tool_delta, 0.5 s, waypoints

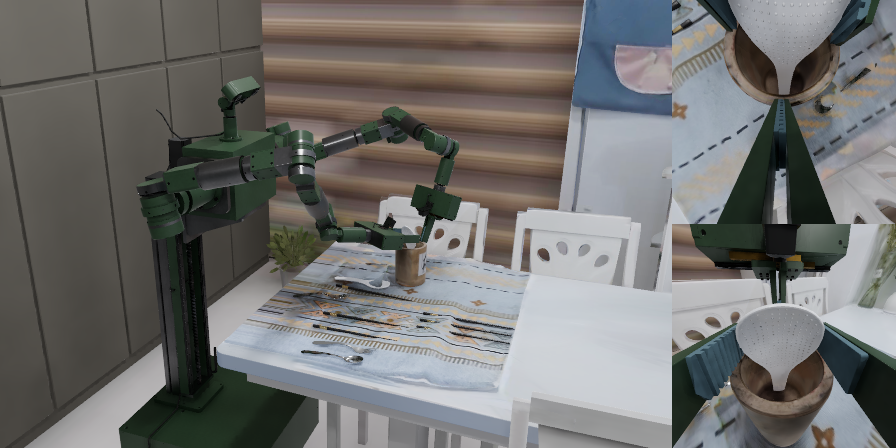R 217 701 1821, 84 20 51, 53 -3 -85, 62. L 271 722 1857, -27 94 -22, -61 1 79, 0. Camera 851, 0 34 94, 100 0 0

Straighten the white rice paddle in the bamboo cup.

R507500511505489499487 L500500500499500500500
